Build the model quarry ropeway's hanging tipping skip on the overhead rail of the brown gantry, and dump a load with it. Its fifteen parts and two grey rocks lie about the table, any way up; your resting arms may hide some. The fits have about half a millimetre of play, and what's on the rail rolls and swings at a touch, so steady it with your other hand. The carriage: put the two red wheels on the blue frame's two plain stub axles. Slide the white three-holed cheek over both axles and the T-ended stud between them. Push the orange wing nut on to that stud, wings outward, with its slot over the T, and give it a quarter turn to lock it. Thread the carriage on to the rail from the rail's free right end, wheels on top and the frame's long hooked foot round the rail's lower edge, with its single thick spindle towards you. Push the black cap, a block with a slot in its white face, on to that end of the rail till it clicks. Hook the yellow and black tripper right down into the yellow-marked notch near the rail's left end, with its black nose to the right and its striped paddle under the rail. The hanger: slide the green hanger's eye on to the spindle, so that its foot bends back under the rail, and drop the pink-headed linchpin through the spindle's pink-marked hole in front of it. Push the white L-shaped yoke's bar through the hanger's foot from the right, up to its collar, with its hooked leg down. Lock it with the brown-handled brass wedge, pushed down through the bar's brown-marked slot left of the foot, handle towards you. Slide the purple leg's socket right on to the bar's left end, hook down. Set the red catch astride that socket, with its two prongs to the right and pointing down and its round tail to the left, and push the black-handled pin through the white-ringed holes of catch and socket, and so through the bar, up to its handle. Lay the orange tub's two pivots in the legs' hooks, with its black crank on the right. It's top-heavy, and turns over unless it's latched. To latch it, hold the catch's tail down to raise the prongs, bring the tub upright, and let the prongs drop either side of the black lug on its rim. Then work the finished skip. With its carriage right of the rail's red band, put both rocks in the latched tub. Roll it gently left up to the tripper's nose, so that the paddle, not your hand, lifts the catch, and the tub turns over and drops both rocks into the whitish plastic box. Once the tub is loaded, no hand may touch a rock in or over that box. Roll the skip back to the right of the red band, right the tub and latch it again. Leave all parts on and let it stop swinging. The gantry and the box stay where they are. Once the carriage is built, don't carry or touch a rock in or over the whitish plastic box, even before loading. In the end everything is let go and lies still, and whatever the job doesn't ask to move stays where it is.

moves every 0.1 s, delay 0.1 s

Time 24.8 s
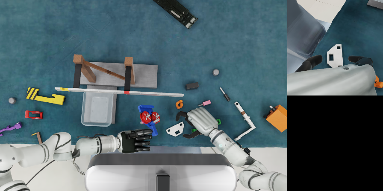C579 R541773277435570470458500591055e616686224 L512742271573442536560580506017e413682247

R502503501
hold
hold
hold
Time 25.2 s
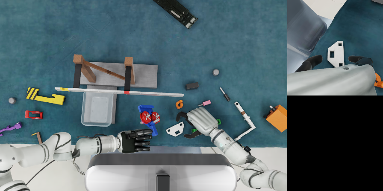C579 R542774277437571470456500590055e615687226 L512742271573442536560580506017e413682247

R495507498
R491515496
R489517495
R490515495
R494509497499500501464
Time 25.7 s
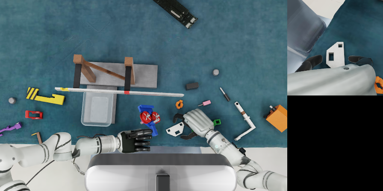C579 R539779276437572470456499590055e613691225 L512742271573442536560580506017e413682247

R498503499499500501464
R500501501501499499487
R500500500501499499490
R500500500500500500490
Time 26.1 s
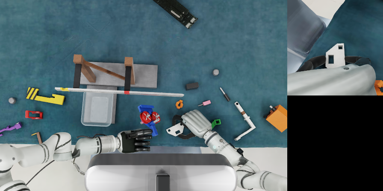C579 R537781275437571469456500590040e612693225 L512742271573442536560580506017e413682247

R500500500500500500490
R500493500
R500485500
R500480501
R501480500
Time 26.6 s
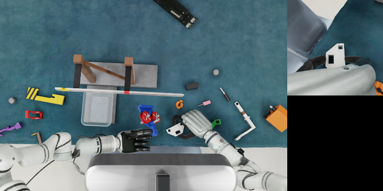C579 R537777275437571469456500590040e613691225 L512742271573442536560580506017e413682247

R501488500
R500495501
hold
hold
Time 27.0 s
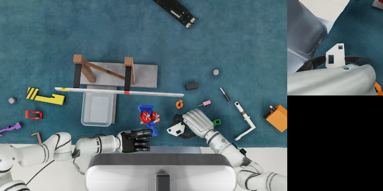C579 R537773275437571469456500590039e615687224 L512742271573442536560580506017e413682247

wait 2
R502490501498502504490
R504481502496503508490
R505470505494505513490
R503463507492506517490
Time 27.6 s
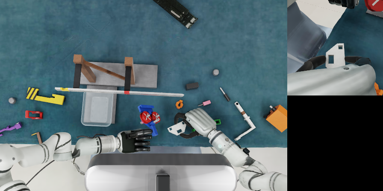C579 R538767276429563469460500592039e616684225 L512742271573442536560580506017e413682247

R499461511490506520490
R495462513488506522490
R489464515488505522490
R484466515487504523490
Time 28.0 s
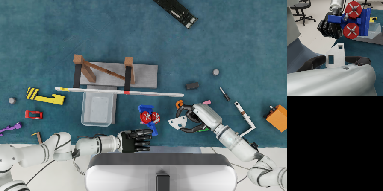C579 R536751280410530469469506595039e617678229 L512742271573442536560580506017e413682247

R478470513488502521490
R475475510489501519490
R473479505489499516490
R474483502491497512490
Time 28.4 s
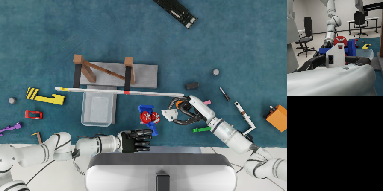C579 R528739285405496470470514594039e614678234 L512742271573442536560580506017e413682247

R478494497495498507490
R482504494498499503490
R490504496
R497500499
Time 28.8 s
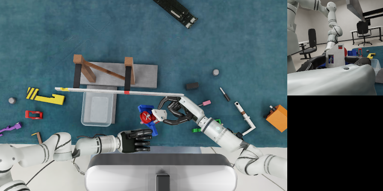C579 R520737284406485468466518592039e611680237 L512742271573442536560580506017e413682247

hold
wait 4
R500500500501502501490
R498501499
R496503497
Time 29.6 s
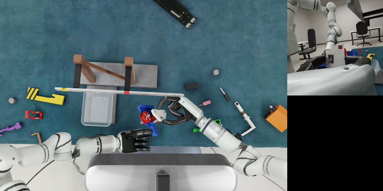C579 R519737284406485470467517593039e611682237 L512742271573442536560580506017e413682247

R495504497
R496504498
R496504498
R496505498
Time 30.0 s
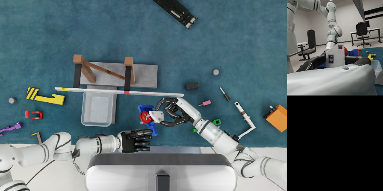C579 R518738283406484470467517593039e610684236 L512742271573442536560580506017e413682247

R495505497
R495505497
R498503499
hold
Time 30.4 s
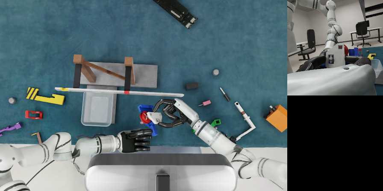C579 R516739282406484470467517593039e609685236 L512742271573442536560580506017e413682247

hold
hold
R498502499
R497503498
R498503499500500500524
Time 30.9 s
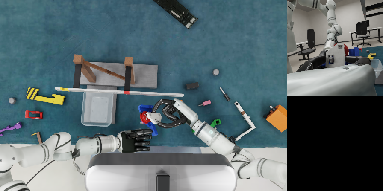C579 R515740282406484470467517593039e609686236 L512742271573442536560580506017e413682247

R499501500500500500524
R500501500501500500511
R500500500501500500505
hold
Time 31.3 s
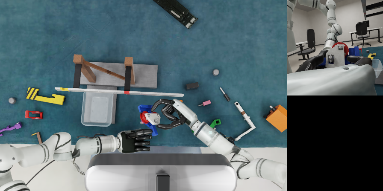C579 R515740282406484470467516593050e609686236 L512742271573442537560580506017e413682247

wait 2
R511499504
R523498508500500499500
R526508512502504489500
R522515512502507481500
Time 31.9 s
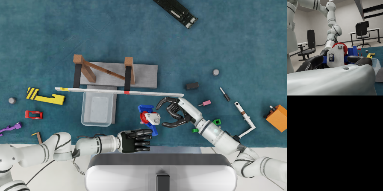C579 R521740284405487471469516594051e610684236 L512742271573442537560580506017e413682247

R516515509500509482500
R512514507500509484500
R510513506499509485500
R510513507500509484500
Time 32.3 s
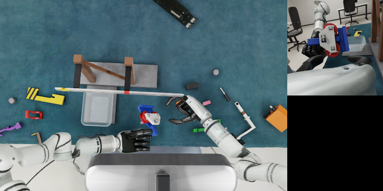C579 R528748288403517482485520597051e614680232 L512742271573442537560580506017e413682247

R511515509501510482500
R513519509501511479500
R514523509501513475500
R514525510502514473500
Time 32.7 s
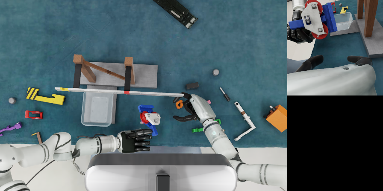C579 R535756292412547497506518598051e610680238 L512742271573442536560580506017e413682247

R513524510502513475500
R512523509502512476500
R511519509503511479500
R509517508503509482500
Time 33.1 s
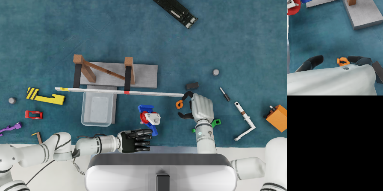C579 R541766296437576512529509595051e595690247 L512742271573442536560580506017e413682247

R507514506502507486500
R505510505501505490500
R502505503500503495500
hold
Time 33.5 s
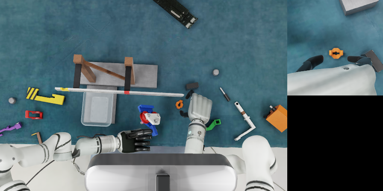C579 R544771298453586518538501593051e584697249 L512742271573442536560580506017e413682247

hold
hold
hold
R497505501
R495511502
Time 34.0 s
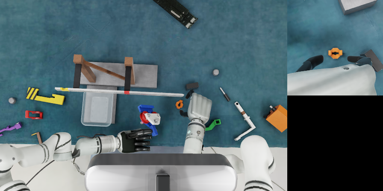C579 R544772299454587519539500592051e583697249 L512742271573442536560580506017e413682247

R493514502
R493514502
R494512502
R494511502
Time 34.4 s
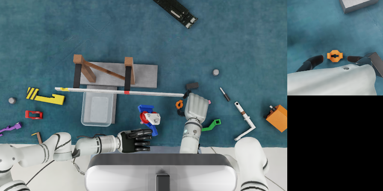C579 R542777300454587519539500592051e580700248 L512742271573442536560580506017e413682247

R496506501501499500463
R498502500500499500463
R500500500500499500486
R500500500500500500490
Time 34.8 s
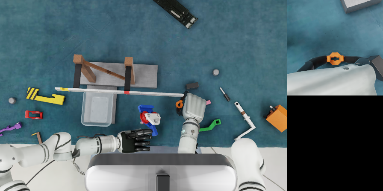C579 R541779300454587519538500592033e578701247 L512742271573442536560580506017e413682247

R500500499500500500490
R500500499500500500490
R500492500
R500485500
R500480501
